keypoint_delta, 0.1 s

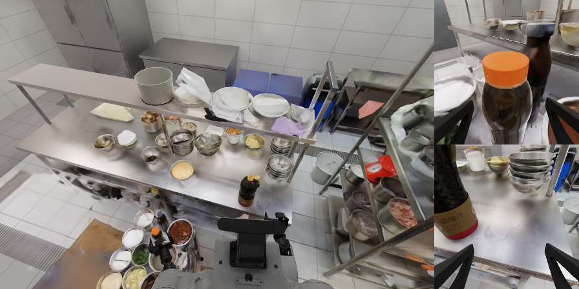R 342 1133 489, 5 32 95, 100 3 -6, 89. L -339 1221 393, -49 15 86, 87 0 50, 89. Camera 1251, 0 73 68, 100 -1 0

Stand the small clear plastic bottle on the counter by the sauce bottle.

L496500506498500498505500504
